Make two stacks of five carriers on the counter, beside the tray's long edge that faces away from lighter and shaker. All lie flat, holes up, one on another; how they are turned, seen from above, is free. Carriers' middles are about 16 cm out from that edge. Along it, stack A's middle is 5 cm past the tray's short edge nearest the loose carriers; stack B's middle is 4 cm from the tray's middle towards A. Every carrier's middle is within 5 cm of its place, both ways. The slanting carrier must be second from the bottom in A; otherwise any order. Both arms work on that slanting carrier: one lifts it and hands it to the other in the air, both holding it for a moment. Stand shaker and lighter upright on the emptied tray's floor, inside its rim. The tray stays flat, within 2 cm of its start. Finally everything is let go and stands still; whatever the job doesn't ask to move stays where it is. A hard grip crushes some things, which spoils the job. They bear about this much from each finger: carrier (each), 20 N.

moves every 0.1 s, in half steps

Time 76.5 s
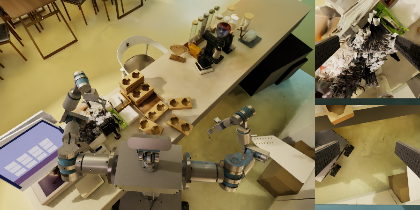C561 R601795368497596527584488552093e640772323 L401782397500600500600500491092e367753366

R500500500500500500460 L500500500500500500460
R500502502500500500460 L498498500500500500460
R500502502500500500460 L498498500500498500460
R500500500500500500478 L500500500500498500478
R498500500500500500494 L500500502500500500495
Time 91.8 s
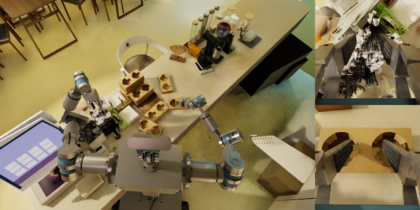C561 R554836444494582557600501510055e611780338 L401782397500600500600500490040e367753366

R498528502
R498526502
R500516502500500500495
R500504500500500500495
R500500500500500500492
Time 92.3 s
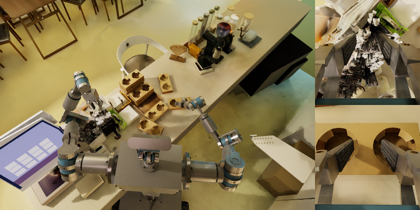C561 R554840444493582557600501510050e610782336 L401782397500600500600500490040e367753366

R500500500500500500492
R500500500500500500492
R500500502500500500492
R502500500500500500492
R500500500500500500492
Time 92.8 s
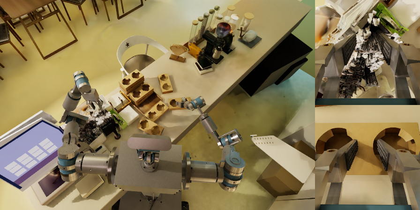C561 R554840444493582556600501510035e609782336 L401782397500600500600500490040e367753366

R500500500500500500492
R500500500500500500492
R500500500500500500492
R500500500500500500493
R500500500500500500495
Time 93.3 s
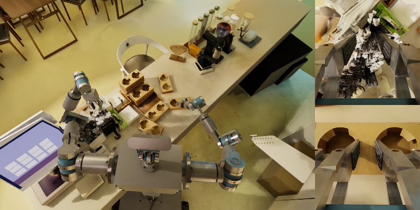C561 R554840444493582556600501510025e609782336 L401782397500600500600500490040e367753366

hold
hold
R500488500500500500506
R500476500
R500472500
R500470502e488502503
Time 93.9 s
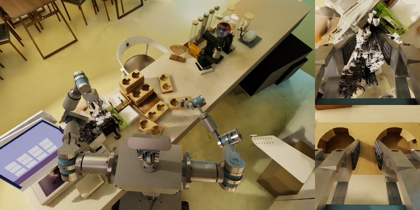C561 R554836444494582556600501510025e609781337 L401782397500600500600500490040e367753366

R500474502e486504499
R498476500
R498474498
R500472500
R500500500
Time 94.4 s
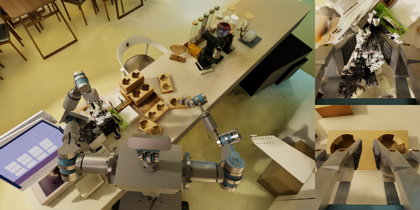C561 R554829444494582557600501510021e608780338 L401782397500600500600500490040e367753366

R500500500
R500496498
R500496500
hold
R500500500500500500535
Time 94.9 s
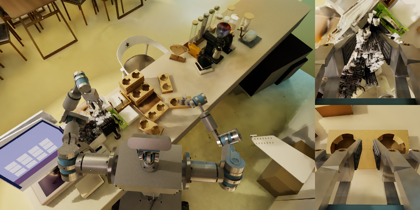C561 R554830444494583556600501510026e608780338 L401782397500600500600500490040e367753366

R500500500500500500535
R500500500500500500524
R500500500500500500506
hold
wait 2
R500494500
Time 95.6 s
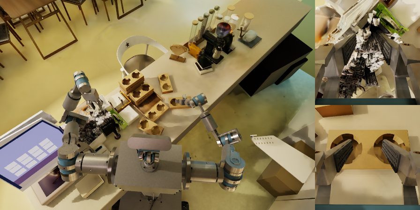C561 R554830444494582556600501510055e608780338 L401782397500600500600500490040e367753366

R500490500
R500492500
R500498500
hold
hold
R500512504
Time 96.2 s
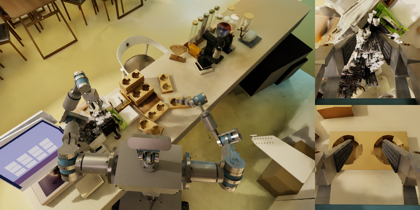C561 R554828444494582557600501510055e608780339 L401782397500600500600500490040e367753366

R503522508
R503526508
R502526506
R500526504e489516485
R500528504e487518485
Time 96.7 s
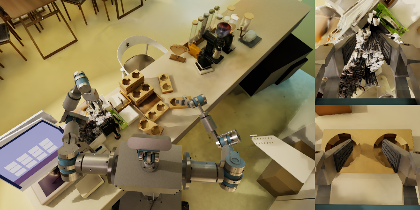C561 R554835446493582557599501510055e607782337 L401782397500600500600500490040e367753366

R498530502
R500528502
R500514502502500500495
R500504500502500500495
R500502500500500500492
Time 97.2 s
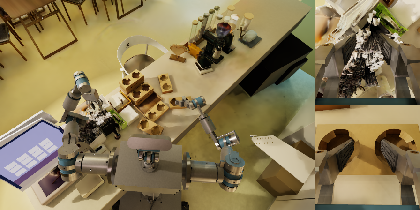C561 R554839446493582557600501510050e606784335 L401782397500600500600500490040e367753366

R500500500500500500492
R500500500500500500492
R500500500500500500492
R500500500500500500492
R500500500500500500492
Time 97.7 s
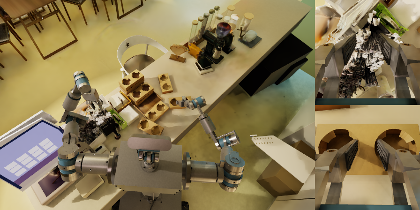C561 R554839446493582557600501510035e606784335 L401782397500600500600500490040e367753366

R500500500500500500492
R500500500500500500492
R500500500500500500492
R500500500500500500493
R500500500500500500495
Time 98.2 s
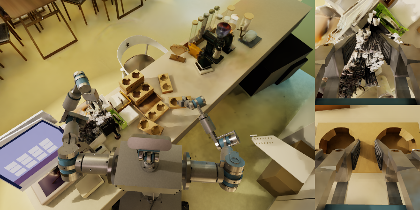C561 R554839446493582557600501510025e606784335 L401782397500600500600500490040e367753366

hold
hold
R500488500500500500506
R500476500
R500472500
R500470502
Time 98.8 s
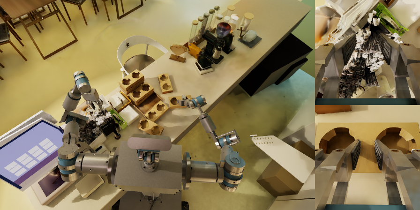C561 R554835446494582557599501510025e606783336 L401782397500600500600500490040e367753366

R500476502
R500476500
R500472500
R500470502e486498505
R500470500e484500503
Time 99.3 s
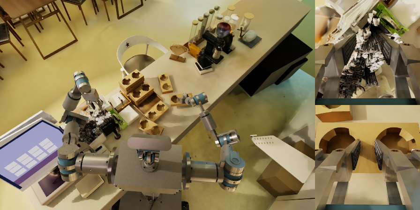C561 R555827447494582557600501510025e605781338 L401782397500600500600500490040e367753366

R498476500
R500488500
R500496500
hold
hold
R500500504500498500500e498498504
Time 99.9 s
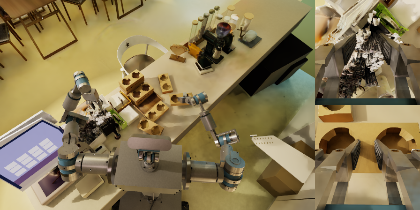C561 R554826446494582557599501510025e604781339 L401782397500600500600500490040e367753366

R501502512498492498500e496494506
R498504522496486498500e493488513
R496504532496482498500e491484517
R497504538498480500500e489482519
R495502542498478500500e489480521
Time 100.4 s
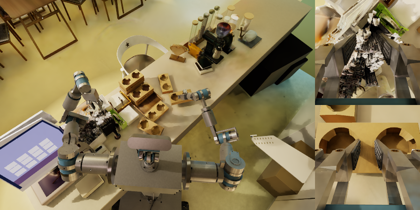C561 R554827454486584553596499526025e602777342 L401782397500600500600500490040e367753366

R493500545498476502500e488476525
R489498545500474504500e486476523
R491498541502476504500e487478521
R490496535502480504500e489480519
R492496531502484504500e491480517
